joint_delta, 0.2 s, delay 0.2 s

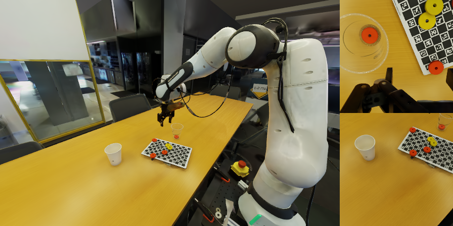R joints -10 21 2 -111 0 132 -5, 612 -83 151, 0 2 -100, 6 100 2, 76. Camera 101 452 591, 60 -68 -43, -74 -68 3

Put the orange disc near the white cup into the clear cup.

R534603516592514498553512
